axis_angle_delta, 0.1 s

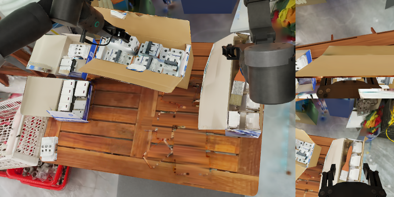R 427 -228 225, 57 5 -82, 8 -100 0, 61. L 535 119 109, 21 -5 -98, -26 -96 0, 52. Camera 126 -187 839, 28 26 -92, 6 -97 -25

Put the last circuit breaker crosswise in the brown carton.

right position: 0.0 0.0 0.0; rotation: 0.17 0.59 -0.79 0.1; gripper: 6.0
left position: -0.1 0.0 -1.4; rotation: 0.42 0.91 0.01 0.2; gripper: 3.8
